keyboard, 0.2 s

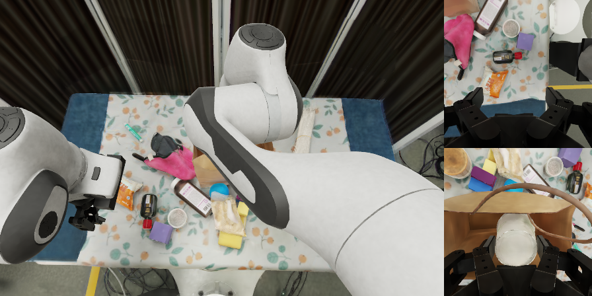R 0 635 299, -16 99 -3, -98 -16 -9, 55. L -264 597 130, -2 100 -2, -8 -2 -100, 85. Camera 898, -1 92 38, 100 2 0

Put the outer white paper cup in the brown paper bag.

R> a8 f51 s1
